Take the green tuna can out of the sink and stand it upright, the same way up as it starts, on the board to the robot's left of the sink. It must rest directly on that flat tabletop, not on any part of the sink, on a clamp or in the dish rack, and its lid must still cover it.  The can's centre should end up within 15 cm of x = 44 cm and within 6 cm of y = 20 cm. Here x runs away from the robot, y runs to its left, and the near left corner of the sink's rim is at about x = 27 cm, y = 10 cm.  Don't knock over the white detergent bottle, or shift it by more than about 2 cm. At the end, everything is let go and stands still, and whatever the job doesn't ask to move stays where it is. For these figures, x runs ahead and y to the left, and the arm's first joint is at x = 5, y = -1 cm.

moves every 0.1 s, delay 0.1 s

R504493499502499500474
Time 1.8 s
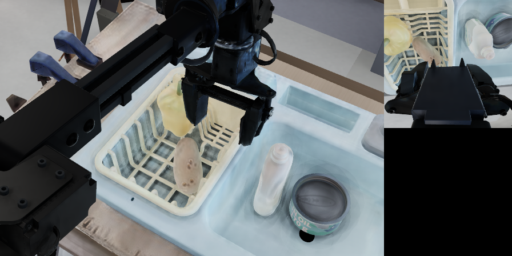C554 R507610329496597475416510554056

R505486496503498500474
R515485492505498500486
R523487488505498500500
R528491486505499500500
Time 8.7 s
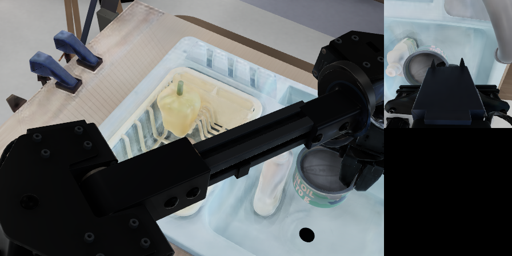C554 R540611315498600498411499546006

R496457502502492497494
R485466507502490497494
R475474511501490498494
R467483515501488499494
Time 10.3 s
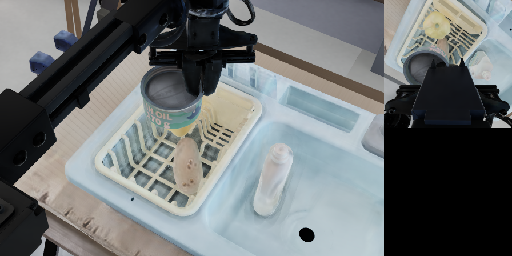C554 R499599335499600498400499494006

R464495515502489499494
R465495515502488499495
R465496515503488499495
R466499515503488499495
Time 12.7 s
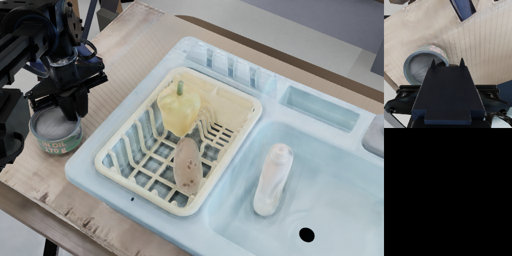C554 R460634353500600499415500448006

R500503502
R500499503
R500497503
R500497503
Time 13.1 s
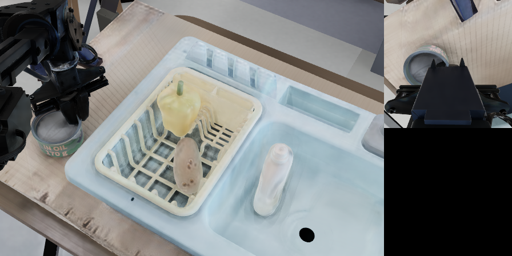C554 R460635353500600499415500447006

R500497503
R500497503
R500497503
R500498502
R500498502
R500498502
hold
hold
R500500500501500500517
R500500500501500500517
R500499500500500500512
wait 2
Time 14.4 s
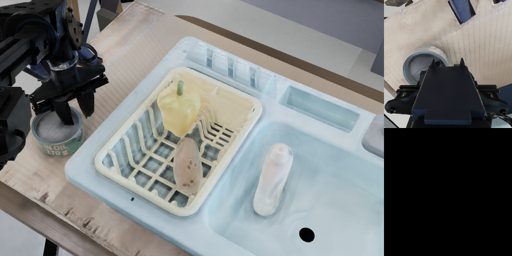C554 R460635354501600501415501447021

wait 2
R500487500
R500475500
R500460499
R499445502
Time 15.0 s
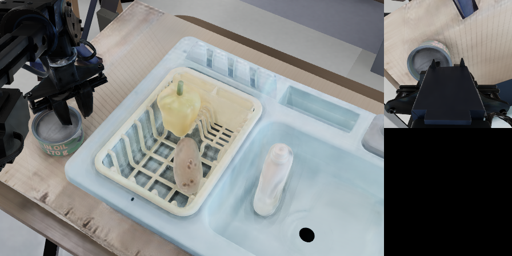C554 R460631352501600497415499447021

R500463503
R499486502
hold
hold
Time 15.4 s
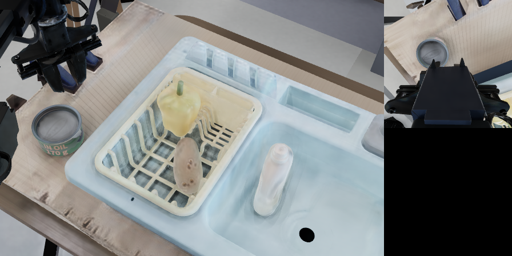C554 R461618353501600501415501447021

hold
hold
hold
hold
hold
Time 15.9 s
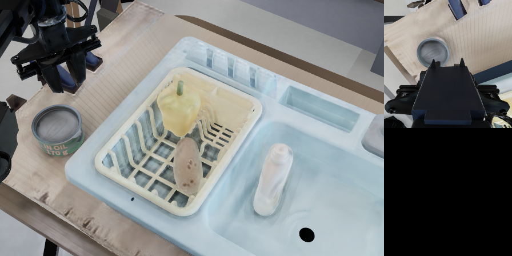C554 R460618353501600500415501447021

hold
hold
hold
hold
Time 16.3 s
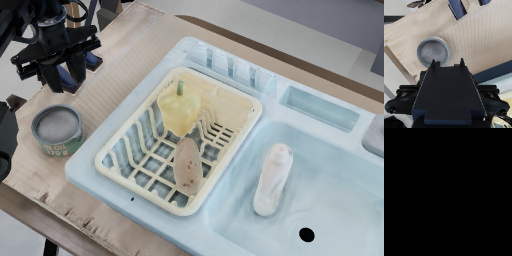C554 R460618353501600500415501447021

hold
hold
hold
hold
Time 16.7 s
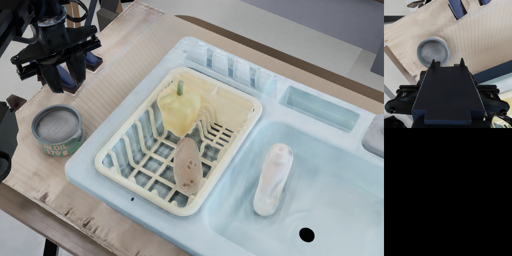C554 R460618353501600500415501447021

done
